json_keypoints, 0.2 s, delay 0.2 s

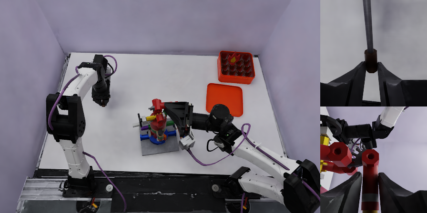R 226 -14 290, 14 99 0, 0 0 100, 24. L 379 279 87, 19 8 -98, 4 -100 -8, 17. Camera -166 15 965, 51 0 -86, 0 -100 0
{"right": {"points": [208.8, -133.1, 289.7, 226.1, -14.3, 267.9, 225.9, -14.3, 311.5]}, "left": {"points": [356.0, 269.3, 204.9, 379.4, 261.0, 86.0, 378.1, 297.8, 89.0]}}

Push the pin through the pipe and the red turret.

{"right": {"points": [223.6, -132.5, 288.1, 225.7, -13.1, 273.3, 225.6, -12.3, 293.3]}, "left": {"points": [304.8, 234.4, 270.4, 329.8, 234.0, 152.6, 329.0, 254.0, 154.1]}}
